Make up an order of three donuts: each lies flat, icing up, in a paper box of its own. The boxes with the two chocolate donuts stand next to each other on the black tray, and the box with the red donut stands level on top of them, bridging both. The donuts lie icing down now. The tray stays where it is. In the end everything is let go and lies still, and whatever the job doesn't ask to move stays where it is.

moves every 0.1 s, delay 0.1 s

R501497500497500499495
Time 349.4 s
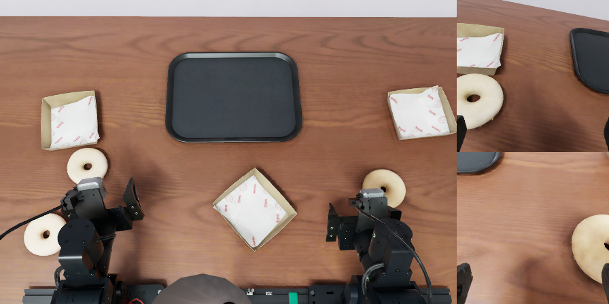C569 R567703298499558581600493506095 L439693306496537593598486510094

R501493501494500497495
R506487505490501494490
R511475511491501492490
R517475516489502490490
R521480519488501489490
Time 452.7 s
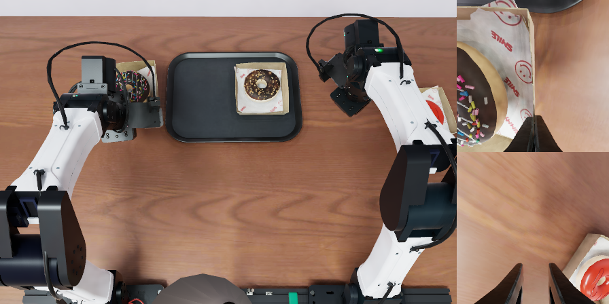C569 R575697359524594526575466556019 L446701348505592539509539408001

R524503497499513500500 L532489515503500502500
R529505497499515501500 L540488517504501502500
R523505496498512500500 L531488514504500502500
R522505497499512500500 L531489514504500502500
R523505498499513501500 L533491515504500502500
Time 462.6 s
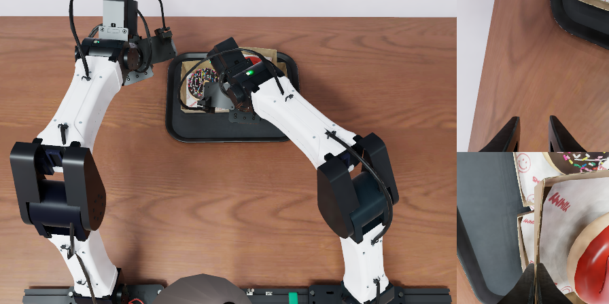C569 R509700358503592539506461592003 L448687379495582558532556424020

R484507495499491502498 L495495500
R486508494498492501498 L498497499
R489507492497494501498 L500497499
R491507491497495500498 L501497499
R491505492498495501498 L500497499
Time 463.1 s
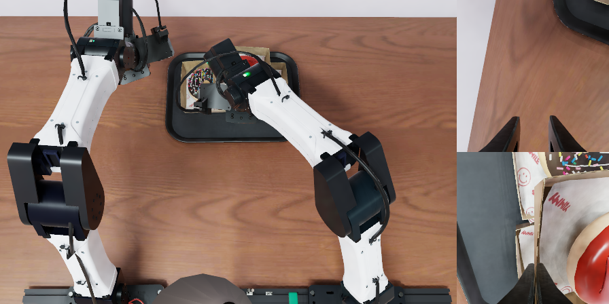C569 R507701359501591540502460591003 L446686379496582558533556424020

R492504492498495501498 L500498500
R492504492498495501498
R494504492498496500498
R496502494
R499501497
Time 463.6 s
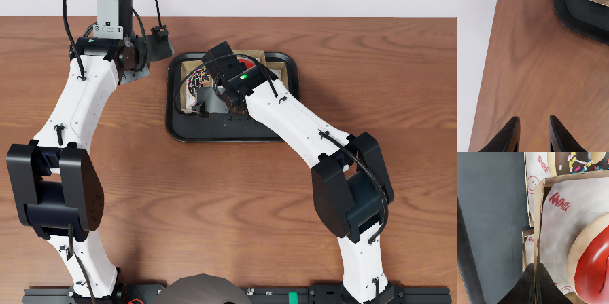C569 R505702357499592539499461592003 L446685379496581558533556424020

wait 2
R500497501
R500497501
R500497501
R500497501
R500497501
R500497501
R500497501
R498498502500500502505
R496499502500500503500
R495507502499500503500
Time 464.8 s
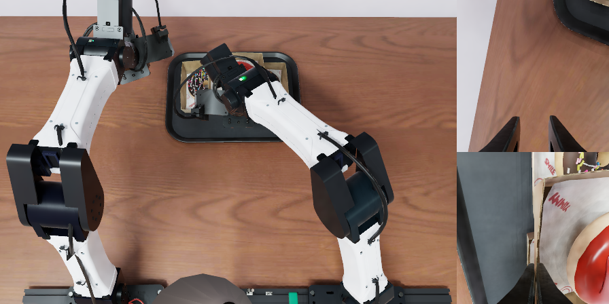C569 R504703356499592538498462592003 L446685379496581558533556424020

R495516502497500502500
R498520500496501500500
R499524499495501499500
R499523500496501499500
R500520500496501499500
